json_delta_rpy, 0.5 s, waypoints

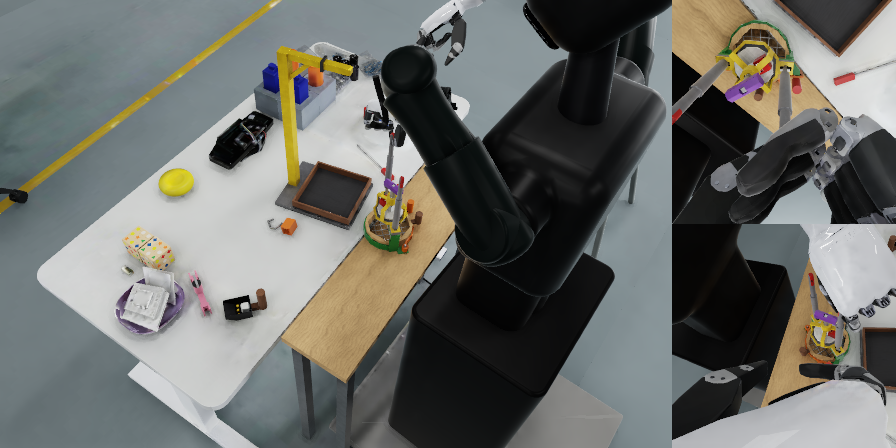R 343 -164 405, -41 59 -70, 90 38 -22, 25, tips -15 121 192, -16 173 200, -26 128 150, -48 134 143, -69 139 137. L 355 -31 261, -16 -20 -97, 80 -60 -1, 10, tips 57 140 189, 60 173 199, 60 135 146, 80 139 136, 101 145 128. Camera -145 775 1143, 40 -48 -78, -77 -64 0

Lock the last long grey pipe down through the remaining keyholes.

{"right": {"position": {"x": -0.1, "y": -0.2, "z": -0.3}, "grip": 0.31, "thumb": {"thumb_x": 0.0, "thumb_y": 0.2, "thumb_z": 0.0}, "index": {"index_x": 0.0, "index_y": -0.1, "index_z": 0.0}}, "left": {"position": {"x": 1.3, "y": -0.4, "z": -8.4}, "rotation": {"roll": 0.0, "pitch": -0.1, "yaw": 0.0}, "grip": 0.00, "thumb": {"thumb_x": -0.1, "thumb_y": 0.2, "thumb_z": 0.0}, "index": {"index_x": 0.0, "index_y": -0.4, "index_z": -0.1}}}
